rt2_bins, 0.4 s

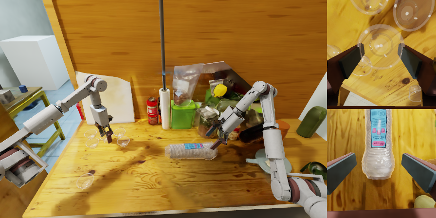R 631 -231 89, 0 45 -89, 100 2 0, 77. L 701 278 56, 0 0 -100, -69 -73 0, 60. Base. Camera 109 0 623, 83 -2 -55, -2 -100 0

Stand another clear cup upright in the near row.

0 128 128 128 128 128 128 0 128 127 97 128 128 127 62 128 128 128
